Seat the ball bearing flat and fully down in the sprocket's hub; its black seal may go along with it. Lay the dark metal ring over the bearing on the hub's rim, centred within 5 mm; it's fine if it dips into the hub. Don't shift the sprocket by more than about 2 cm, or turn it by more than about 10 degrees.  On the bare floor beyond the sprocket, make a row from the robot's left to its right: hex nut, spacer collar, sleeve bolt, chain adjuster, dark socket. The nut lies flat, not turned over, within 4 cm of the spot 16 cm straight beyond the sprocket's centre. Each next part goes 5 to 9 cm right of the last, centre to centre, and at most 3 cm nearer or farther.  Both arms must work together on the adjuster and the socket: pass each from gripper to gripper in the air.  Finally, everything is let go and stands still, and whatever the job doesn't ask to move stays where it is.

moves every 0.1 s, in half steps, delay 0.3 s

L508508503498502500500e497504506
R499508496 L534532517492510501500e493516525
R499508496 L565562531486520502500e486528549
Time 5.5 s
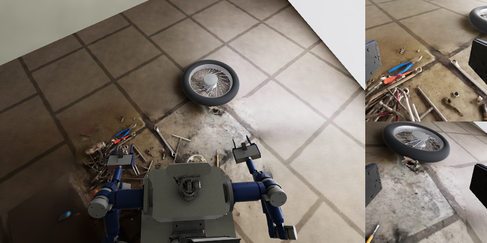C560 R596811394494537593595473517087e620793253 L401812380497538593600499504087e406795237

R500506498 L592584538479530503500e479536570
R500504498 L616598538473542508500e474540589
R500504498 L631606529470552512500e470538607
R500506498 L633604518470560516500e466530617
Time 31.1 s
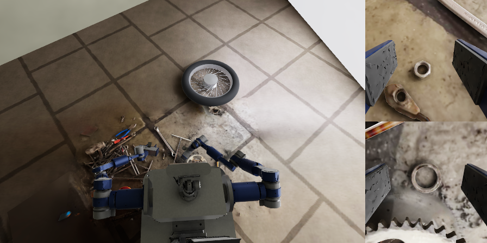C560 R503889393480597515560500580069e572787340 L435884411510577563599500484054e378786327

R500510500
R500508500
R500508502
R500506500
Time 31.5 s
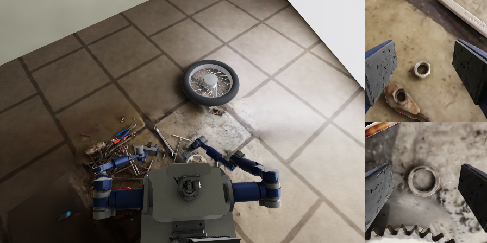C560 R503890394480597517560499580063e571786340 L435884411510577563599500484054e378786327

R500506500500500500494
R500508500500500500494
R498508500
R498508500
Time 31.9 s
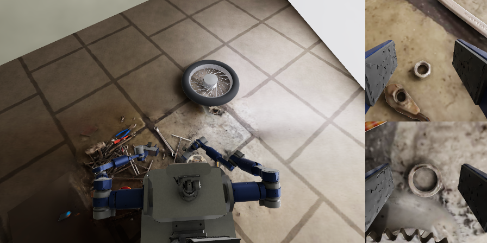C560 R503892394480597516560499580061e570786340 L435884411510577563599500484054e378786327

R500508502
R500506502
hold
hold
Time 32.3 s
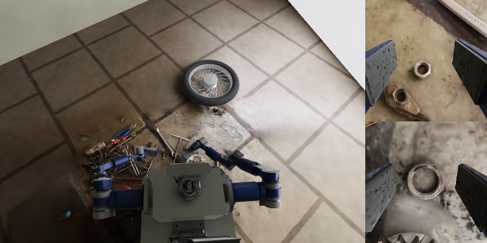C560 R503894394480597516560499580057e568785341 L435884411510577563599500484054e378786327

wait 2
R498508500500500500494
R498516498500500500494
R498512498
R498506500
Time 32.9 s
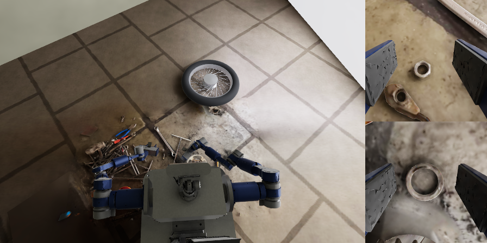C560 R503895394480597516560499580055e567784341 L435884411510577563599500484054e378786327

R498502500500500502460
R500500500500500500460
R500500500500500500461
R500500500500500500461
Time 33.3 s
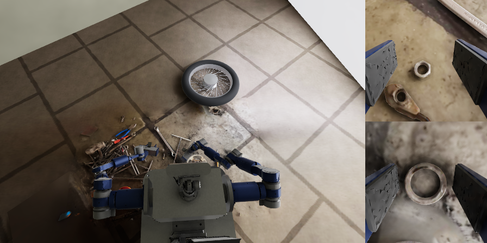C560 R503897394480597516560499580046e565782342 L435884411510577563599500484054e378786327

R500500500500500500461
R500476500
R500452498
R507444491
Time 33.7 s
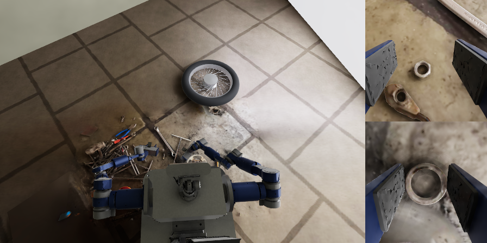C560 R503897394480596517560499580040e566783342 L435884411510577563599500484054e378786327

R512440487
R525442477500492500490
R537446465500484500490
R548452454498480498490
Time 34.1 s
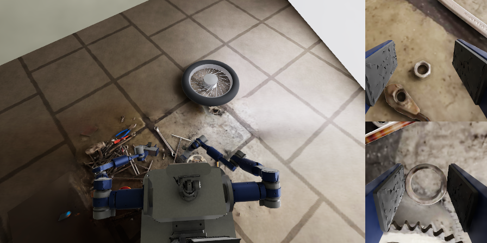C560 R503886394479596517560499580040e575787340 L435884411510577563599500484054e378786327

R551454448498478500490
R553456449500476500490
R553456449500476498490
R549458452500478498490
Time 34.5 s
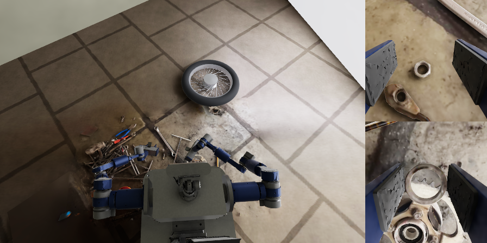C560 R511874386477596514549499587040e590791339 L435884411510577563599500484054e378786327

R544462455500480500490
R530476472498488500490
R516490486498494500490
R507496495
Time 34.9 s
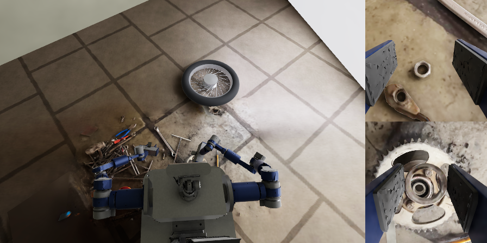C560 R521864375476596510533498594040e605791338 L435884411510577563599500484054e378786327

hold
hold
hold
R498534502e495508489
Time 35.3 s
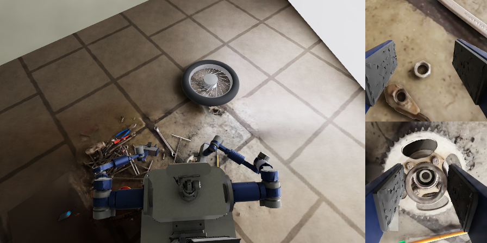C560 R524862371475597508529500596040e609791338 L435884411510577563599500484054e378786327

R498596502e486522472
R503606496e486522470
R503552494e494510485
R500510498
hold
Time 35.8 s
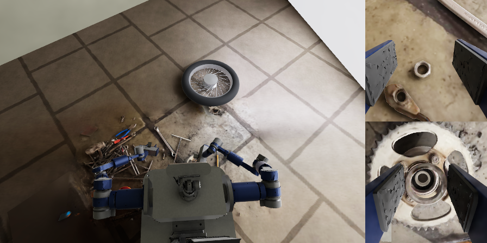C560 R525875372476597508529499596040e608793335 L435884411510577563599500484054e378786327

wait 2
L500508500
L500516500
L498514500e507522475
R498504500 L498512498500500500494e508526469
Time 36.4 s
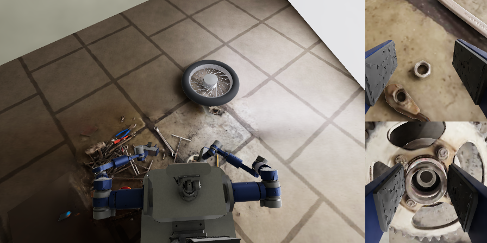C560 R525879371476597507528500596040e608794333 L435885411510577563599500484054e378787327

R498508500 L499516494500500498494
R498508500 L500512498
R500506500 L500510500
R500506502 L500510500e513520476
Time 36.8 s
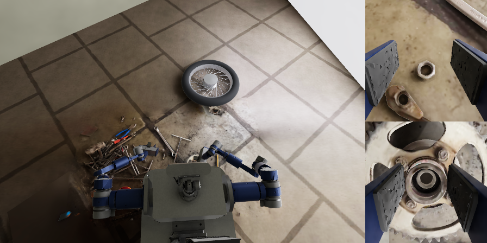C560 R525879371476597507528500596040e607794333 L434887411510576564599500485049e380790323

R500506502 L500510498e514524472
R498506500 L501512496
R498506500 L500510498
R500506500 L500508500
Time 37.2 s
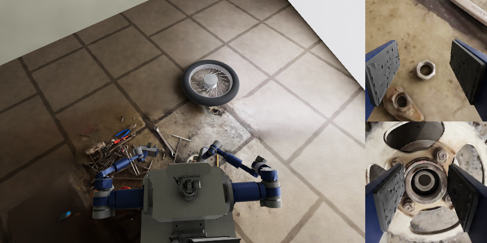C560 R524880371476597508528500596040e607794333 L434889412510576564599500484049e381792321

R500504500 L500508500500502502494
R500502500 L500508500500502502494
R500502500 L498508500e510510487
R500504500 L498508500e510512485
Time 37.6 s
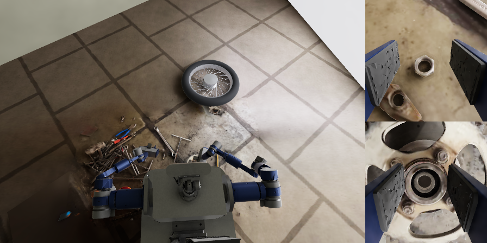C560 R524882371476597508528500596040e606795333 L434891411510576564599500484047e383794319

L500510498
L502506498
hold
hold
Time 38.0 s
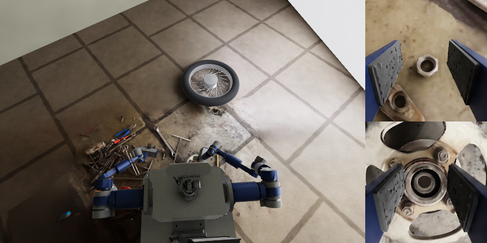C560 R524882371476597508528500596040e606795333 L434893411510576564599501484043e384795318

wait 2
L500506502500508498492
L499514504500516498492
L498514502500510500500
L500510498
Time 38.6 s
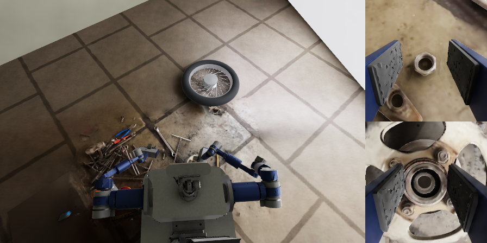C560 R524882371476597508528500596040e606795333 L434894411511576564598500482040e385795318

R500500500502500500514 L503506496500500500465
R500500500502500500512 L502500498500500500465
R500500500500500500508 L500500500498500500479
L500500500498500500479
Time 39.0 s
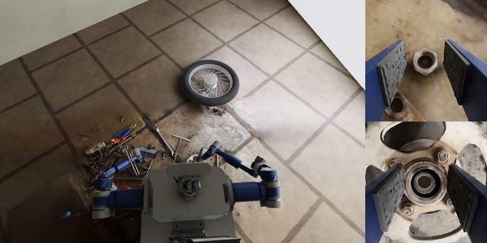C560 R524882372476597508528499596041e606795333 L434896411515576563597500476029e384794319

L500500500500500500479
hold
R502484498 L500484500
R502468498 L500466500
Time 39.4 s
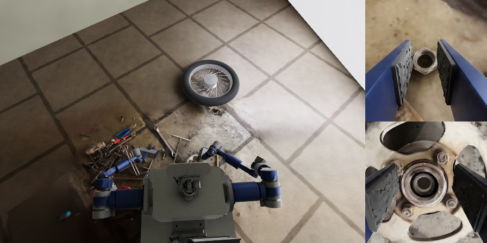C560 R524882372475597509528499596051e606795333 L435896411516577562597499476022e384794319

R502468500 L498466498
R502472500 L498472500
R502480500 L498480502e486482516
R502486500 L497484504e491488509
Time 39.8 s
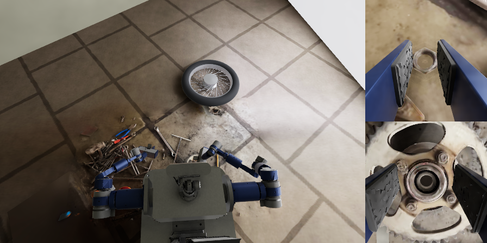C560 R524878371475597508528499596051e607794333 L435892410516577562597500476022e381793320

R502492500 L498492502
Le501506494
Le504510488
Le504510488
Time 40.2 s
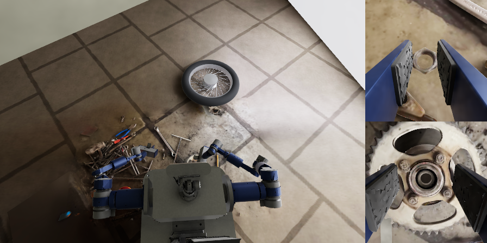C560 R524874371475597508528499596051e608794334 L434888410516577562597500476022e377788324

Le504510488
L505496505502500498490e502502500
L522484519506504497490e506500503
L541466538513510494490e509498509
L564446553520516488490e512496516
L581430559524522485490e514494518
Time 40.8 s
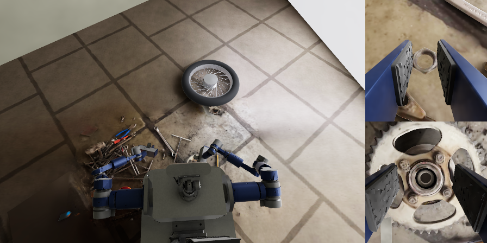C560 R524874371475597508528499596051e609794334 L435887411516576563597499476022e378788325

L597416559526526483490e517492522
L612406551527532481490e521490527
L624400541526538483490e523488527
L626400523526542485490e526486530
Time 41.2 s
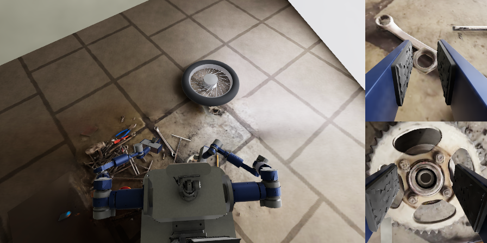C560 R524874371475597508528499596051e609794334 L451875423532563571593495462022e380787328

L627402503522546487490e526484532
L621414486519550494490e526482532
L611428470514550498490e528482530
L596446458512550504490e528480530
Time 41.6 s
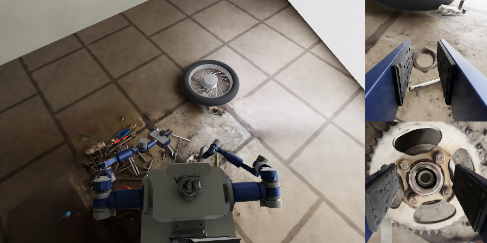C560 R524874371475597508528499596051e609794334 L477853430560543567577493436022e385784334

L579462452509546509490e528480530
L561476452506542515490e527478528
L542492455505540521490e525478525
L525502461503534523490e525480522
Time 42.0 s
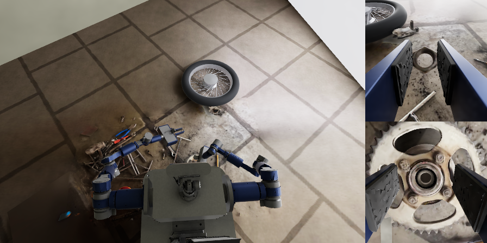C560 R524874371475597508528499596051e609794334 L500839422581538544547501412022e391780341

L512506469503528523490e520482519
L503508478503522521490e518484516
L496510485502516518490e515486512
L493508491500512514490e511490510
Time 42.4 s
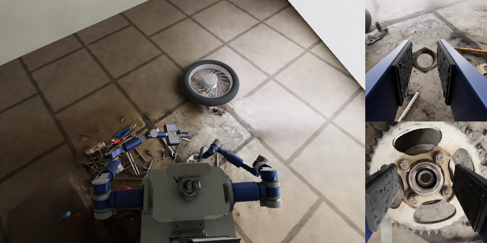C560 R524874371475597508528499596051e609794334 L508838412584549521520508402022e396776346

L497504496501506508490e505494505
Le500498502
hold
hold
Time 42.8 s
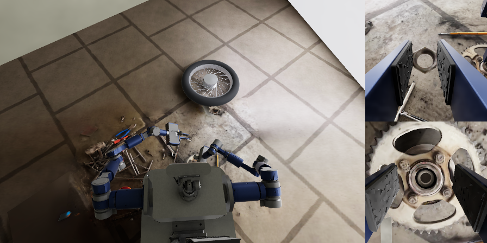C560 R524874371475597508528499596051e609794334 L508840409580559513508510401022e399773348

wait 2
R489474539503488510500
R478448578507478521500
R476440594509478525493
R476440590509478525493
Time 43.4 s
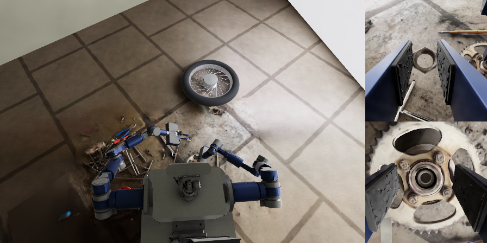C560 R524873372473596508526500597051e609793335 L508840409579560512508511401022e400773348

R476440590509478523495
R474438589507478523500
R477442584507480523495
R476446577507480521500
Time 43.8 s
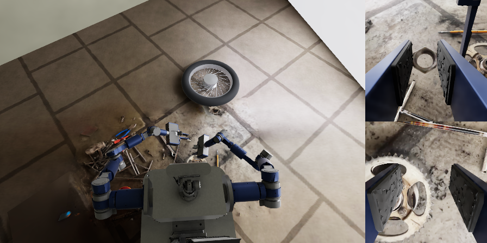C560 R519861391456589507508496600044e611787343 L508840409579560512508511401022e400773348

R486466549504488513500
R491482521501496506500
R497494506
hold
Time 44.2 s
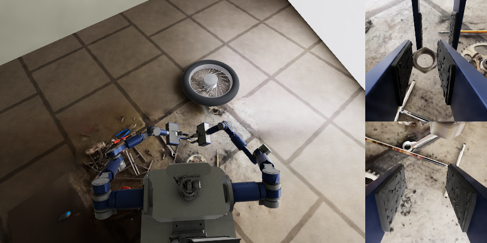C560 R514849408441581505494490599038e607782350 L508840409579560512508511401022e400773348

hold
hold
R494498499
R490498501
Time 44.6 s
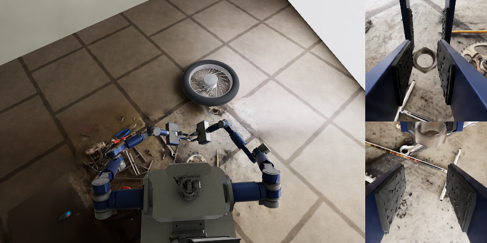C560 R514848409440580504493490599038e605781351 L508840409579560512508511401022e400773348

R490498499
R492496499
R492496501
R494498501
R494498499500500500492
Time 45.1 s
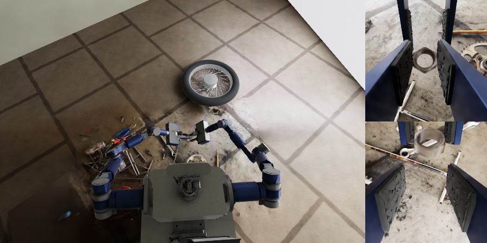C560 R512847409440580504493490599038e604780351 L508840409579560512508511401022e400773348

R494498499500500500492
R492498499
R492498501
R492498501
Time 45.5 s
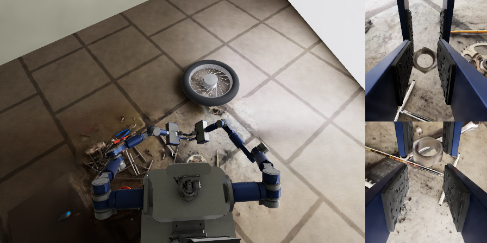C560 R510846409440580504493490599032e603780352 L508840409579560512508511401022e400773348

R494498499
R494498499
R492498499
R496498499500500500470
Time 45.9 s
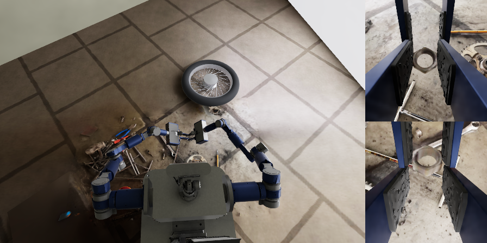C560 R509846409440580504492490599031e602780352 L508840409579560512508511401022e400773348

R500500500500500500470
R500500500500500500478
R500500500500500500479
R500500500500500500479
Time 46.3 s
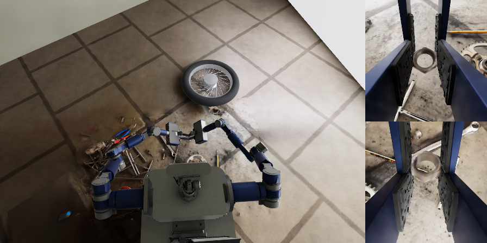C560 R508845409440580504492489599022e601780352 L508840409579560512508510401023e400773348

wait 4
L500500500500500500514
L500500500500500500512
L500500500500500500507
hold
hold
hold
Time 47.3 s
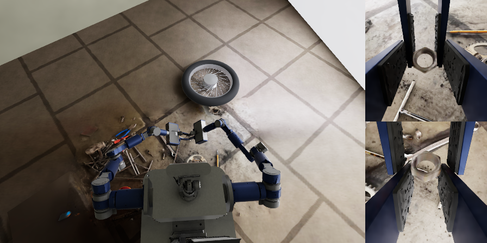C560 R508845409440580504492489599022e602780352 L508840409579560512508510401034e399773348

L476474497500500500518
L453448492500500500518
L462464497500500500505
L482484502e488522482
L492494499e500528482
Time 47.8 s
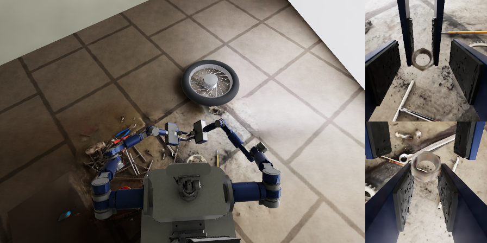C560 R508845409440580504492489599022e602780352 L505836408579560512507510401049e396772348

hold
hold
hold
hold
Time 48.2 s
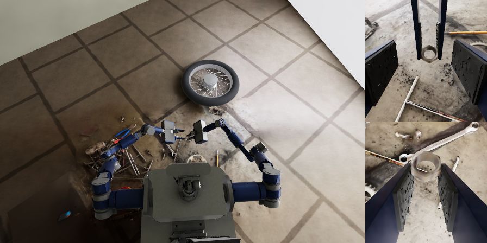C560 R508845409440580504492489599022e602780352 L500832409579560513508511401052e391773346

L500502498e500500500
L499510496496498501500e502504498
L495522493491494505500e505508495
L493530489489494509500e507512493
L488540486487492510500e509516491
L486548482485488510500e510520487
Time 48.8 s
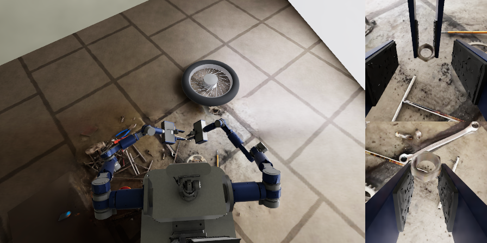C560 R508845409440580504492489599022e602780352 L500834407578561512509509401052e391774346

L483556480482486514500e512524485
L481560479480484515500e516524484
L477564479478480515500e516526482
L471566478478476517500e515528480
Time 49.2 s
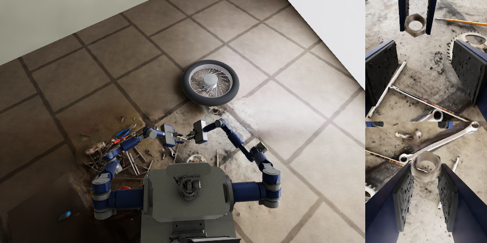C560 R508845409440580504492489599022e602780352 L497843404572568511517498401052e393777344

L467568477479474519500e517528478
L463568477479472521500e519530476
L460566479479468521500e522528475
L458564480483466522500e520528472
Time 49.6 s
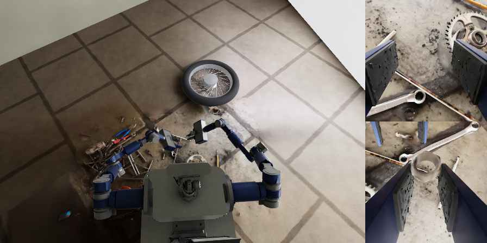C560 R508845409440580504492489599022e602780352 L492857400561578510534484407052e397783340

L454560480485466522500e520528472
L452556480487464521500e520526472
L454552482489462521500e520524472
L454548482489462521500e522522475
